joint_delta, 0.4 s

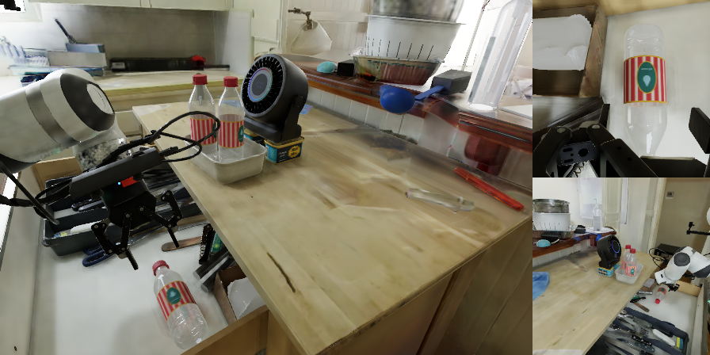R joints -12 7 -10 -153 -85 152 -14, 367 -209 -81, 7 -54 -84, -94 24 -23, 74. Camera 192 -631 312, 65 59 -47, 69 -72 4

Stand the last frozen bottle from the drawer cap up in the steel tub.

R487521489511481515478501
